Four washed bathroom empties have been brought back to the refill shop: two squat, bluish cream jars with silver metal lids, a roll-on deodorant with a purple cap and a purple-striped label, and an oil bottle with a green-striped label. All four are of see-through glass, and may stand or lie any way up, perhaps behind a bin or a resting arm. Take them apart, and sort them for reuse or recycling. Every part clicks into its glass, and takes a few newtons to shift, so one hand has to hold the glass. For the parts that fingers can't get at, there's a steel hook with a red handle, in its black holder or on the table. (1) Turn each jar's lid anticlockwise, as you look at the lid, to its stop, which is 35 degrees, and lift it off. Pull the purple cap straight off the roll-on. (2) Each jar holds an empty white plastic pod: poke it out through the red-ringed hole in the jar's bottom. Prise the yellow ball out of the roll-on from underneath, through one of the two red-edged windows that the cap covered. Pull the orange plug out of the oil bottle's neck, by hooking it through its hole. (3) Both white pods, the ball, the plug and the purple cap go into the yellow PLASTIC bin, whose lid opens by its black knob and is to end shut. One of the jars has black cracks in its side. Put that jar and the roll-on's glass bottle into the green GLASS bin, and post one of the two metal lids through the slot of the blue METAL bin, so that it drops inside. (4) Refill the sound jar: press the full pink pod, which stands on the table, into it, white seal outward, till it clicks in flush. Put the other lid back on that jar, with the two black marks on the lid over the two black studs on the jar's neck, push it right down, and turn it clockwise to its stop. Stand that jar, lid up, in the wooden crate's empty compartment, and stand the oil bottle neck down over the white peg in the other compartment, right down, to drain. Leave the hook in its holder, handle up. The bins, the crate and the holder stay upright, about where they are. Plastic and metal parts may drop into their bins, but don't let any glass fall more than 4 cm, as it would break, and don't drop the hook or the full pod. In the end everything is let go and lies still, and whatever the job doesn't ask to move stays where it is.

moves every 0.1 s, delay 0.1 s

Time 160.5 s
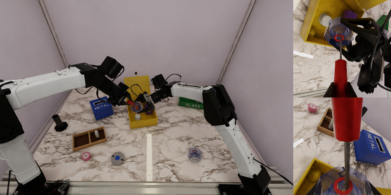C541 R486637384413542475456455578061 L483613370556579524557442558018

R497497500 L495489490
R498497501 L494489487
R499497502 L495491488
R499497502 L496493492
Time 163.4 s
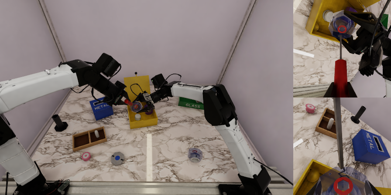C541 R488636385413544479460458581061 L481609365555580525557442559018

R537492538497520492490
R540495535496519492490
R538496531495518491490
R541495530494518491490
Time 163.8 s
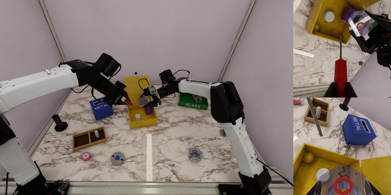C541 R498633396413548493472462588061 L481609365555580525557442559018

R543494530494519491490
R544493529494519491490
R546490528494519492490
R547489527494519492490
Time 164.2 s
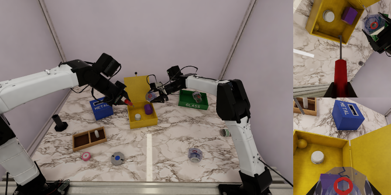C541 R509631404415553504484468593061 L481609365555580525557442559018

R547490526494519492490
R548489525494520492490
R548488525494520492490
R546485524494519492490
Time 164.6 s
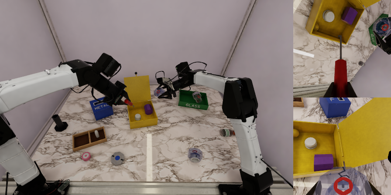C541 R522629410420558514498474597061 L481609365555580525557442559018

R547484524494520493490
R548483526495520493490
R546484523495519493490
R548485524495520493490
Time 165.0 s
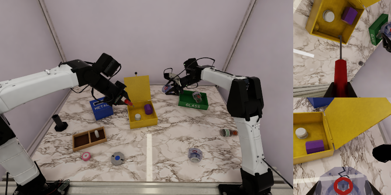C541 R534627416426564522512480597061 L481609365555580525557442559018

R549486524495521493490
R544490520495519493490
R546495520494520493490
R547498521493521493490
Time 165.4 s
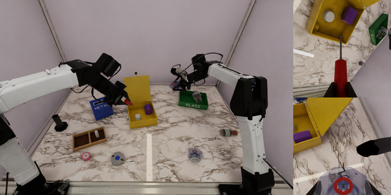C541 R546624421433568531527484595061 L481609365555580525557443559018

R540501519494519493490
R543509521492520493490
R544520522490522492490
R536524518491519493490
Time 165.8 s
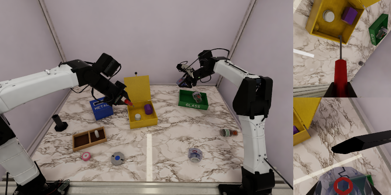C541 R556620426441571538541486590061 L481609365555580525557443559018

R535538518489519493490
R531546516489518493490
R529549515488517494490
R526547514490515494490
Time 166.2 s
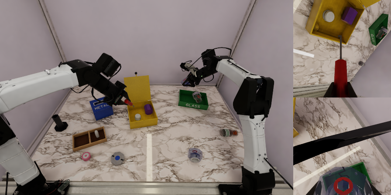C541 R563625429450576541554490584061 L481609365555580525557443559018

R522544512491514495490
R518542511493512495490
R514540511494510495490
R513539511495509495490
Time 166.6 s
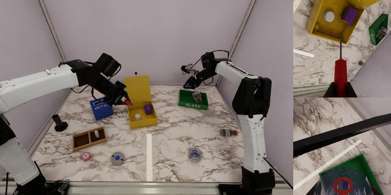C541 R566630430454579541560493580061 L481609365555580525557443559018

R512537511495508495490
R511537510496508495490
R511538510496508495490
R510537509496507496490
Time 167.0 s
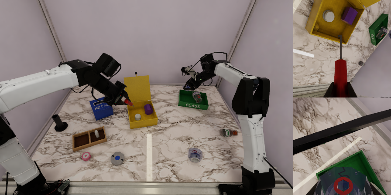C541 R567633430456580541563494577061 L481609365555580525557442559018

R510532509496506496490
R509528509497505496490
R508527508497504496490
R507526508498504496490
